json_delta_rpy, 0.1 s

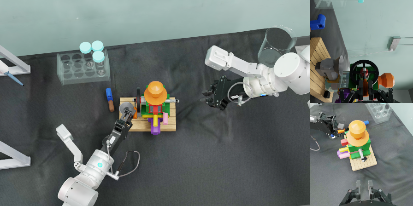R 528 -115 185, 24 63 -74, 94 -35 0, 16. L 528 87 124, 82 -57 -2, 1 -2 100, 10. Camera 86 69 1083, 44 -5 -90, -11 -99 0

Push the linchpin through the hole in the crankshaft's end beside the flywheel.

{"right": {"position": {"x": 4.1, "y": 8.0, "z": -3.5}, "rotation": {"roll": 0.6, "pitch": -0.4, "yaw": 3.0}}, "left": {"grip": 0.00}}
